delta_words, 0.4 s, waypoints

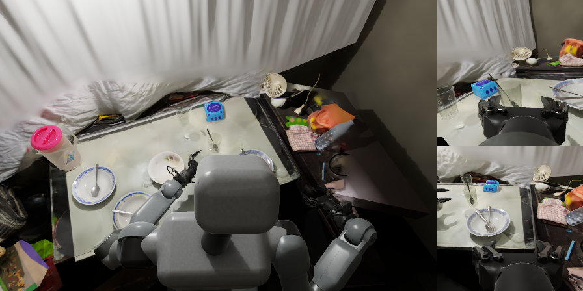R 454 1144 450, -31 58 76, 92 -2 39, 89. L -31 1245 679, 56 20 80, 79 17 -60, 88. Camera 1372, 2 86 51, 100 -3 0

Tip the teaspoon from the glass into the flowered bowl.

L left 4 down 24 away 41 tipnear 6 ccw 9 tipright 7 open 1
